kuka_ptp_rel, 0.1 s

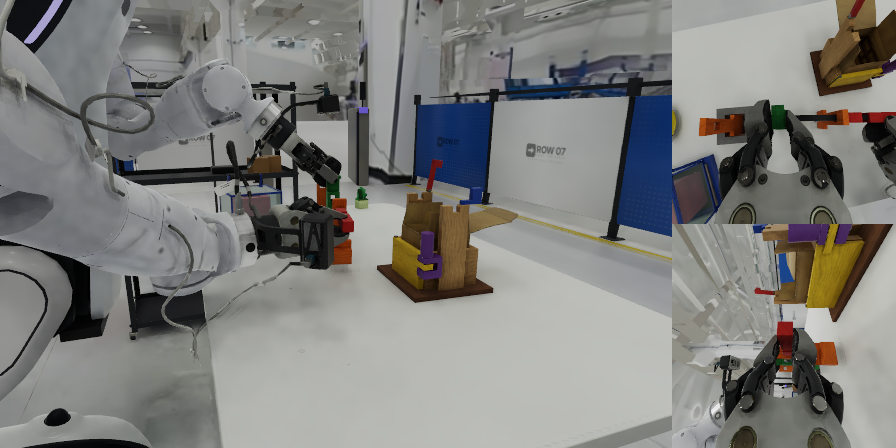R joints -76 -51 19 -95 20 -31 -54, 395 -126 105, 98 18 3, 2 4 -100, 18. L joints 69 -71 -42 -114 79 37 -63, 443 45 152, 74 -21 -64, -25 -97 3, 15. Camera 161 -746 267, 33 91 -24, 94 -34 0

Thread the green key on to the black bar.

R: PTP_REL {A1 -0.07, A2 0.62, A3 0.06, A4 -0.76, A5 0.00, A6 0.23, A7 -0.12}
R: GRIP(0.0)
L: GRIP(0.0)
